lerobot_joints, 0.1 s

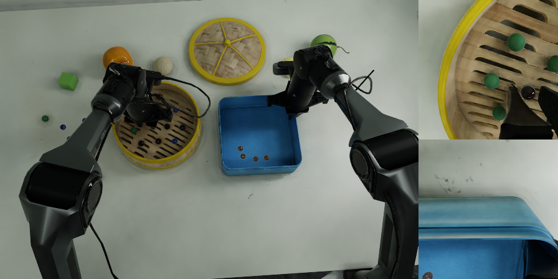R joints 13 131 -101 1 70 14, 423 -196 26, -8 -1 -100, -2 -100 1, 3. L joints -16 123 -95 0 64 0, 416 174 44, 2 -1 -100, -28 -96 1, 28. Camera 56 34 855, 35 -1 -94, -7 -100 -1
{"right_j1.pos": 12.8, "right_j2.pos": 131.1, "right_j3.pos": -101.4, "right_j4.pos": 0.9, "right_j5.pos": 69.7, "right_j6.pos": 13.9, "right_grip.pos": 3, "left_j1.pos": -16.1, "left_j2.pos": 122.7, "left_j3.pos": -94.7, "left_j4.pos": -0.2, "left_j5.pos": 64.1, "left_j6.pos": -0.5, "left_grip.pos": 28}

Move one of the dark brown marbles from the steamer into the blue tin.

{"right_j1.pos": 12.8, "right_j2.pos": 131.1, "right_j3.pos": -101.4, "right_j4.pos": 0.9, "right_j5.pos": 69.7, "right_j6.pos": 13.9, "right_grip.pos": 0, "left_j1.pos": -16.2, "left_j2.pos": 122.8, "left_j3.pos": -94.4, "left_j4.pos": -0.2, "left_j5.pos": 62.9, "left_j6.pos": -0.6, "left_grip.pos": 28}
